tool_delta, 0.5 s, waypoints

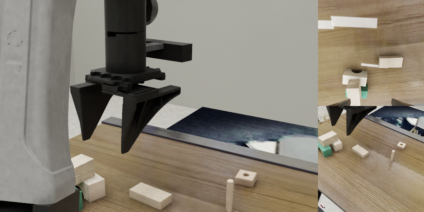R -75 240 572, -1 100 -5, 78 -2 -63, 74. Camera 337, 0 32 95, 100 0 0

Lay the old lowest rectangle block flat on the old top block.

R536546520501502497500
